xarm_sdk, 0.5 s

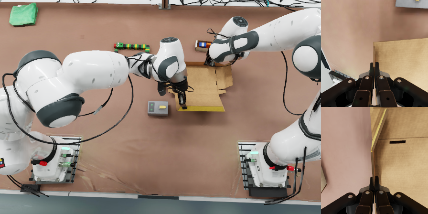R 519 -257 51, 3 22 -98, -100 3 -3, 4. L 217 -118 136, -45 -24 -86, 89 -2 -46, 4. Camera -142 -15 1094, 35 1 -94, 2 -100 -1
right.set_servo_cartesian([519.3, -256.7, 51.3, -178.5, 12.7, -91.3])
right.set_gripper_position(37)
left.set_servo_cartesian([216.6, -117.5, 135.9, -151.7, 12.5, 95.5])
left.set_gripper_position(37)

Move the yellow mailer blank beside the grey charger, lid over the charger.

right.set_servo_cartesian([515.5, -164.3, 41.6, -180.3, 12.1, -91.2])
right.set_gripper_position(1)
left.set_servo_cartesian([224.4, -18.1, 143.7, -152.9, 13.5, 96.2])
left.set_gripper_position(0)
